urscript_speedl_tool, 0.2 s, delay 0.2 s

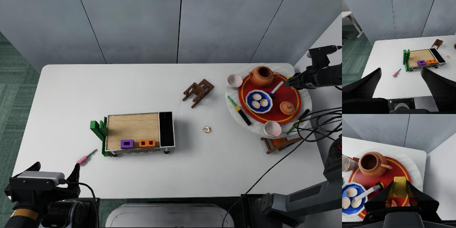R 446 635 418, -9 88 46, 98 -1 21, 30. L -292 571 102, 1 54 84, 100 4 -3, 100. Camera 837, 1 91 41, 100 -1 0

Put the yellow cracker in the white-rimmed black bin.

speedl(in_tool([0.130, -0.230, 0.023, 0.03, 0.10, 0.05]), a=5) # right
rq_move(190) # right
speedl(in_tool([0.000, 0.000, 0.000, 0.00, 0.00, 0.00]), a=5) # left
rq_move(0) # left
